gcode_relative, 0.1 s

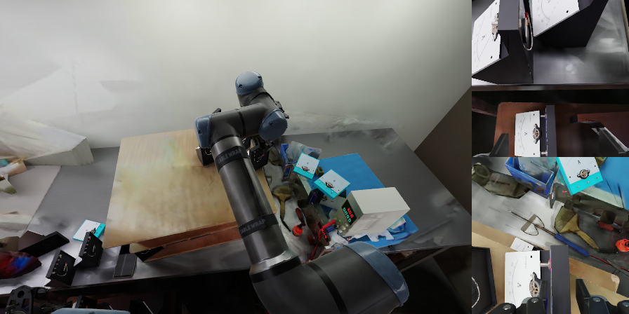R 719 -155 407, 14 -22 -97, -87 -49 -1, 32. L 342 614 75, 42 1 -91, 0 -100 -1, 88. Camera 144 5 1002, 67 -7 -74, -11 -99 0

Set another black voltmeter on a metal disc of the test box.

T1 G91 G1 X-0.8 Y0.0 Z2.9 A0.3 B0.0 C0.0 S0.0
T2 G91 G1 X0.0 Y0.0 Z0.0 A0.0 B0.0 C0.0 S87.6
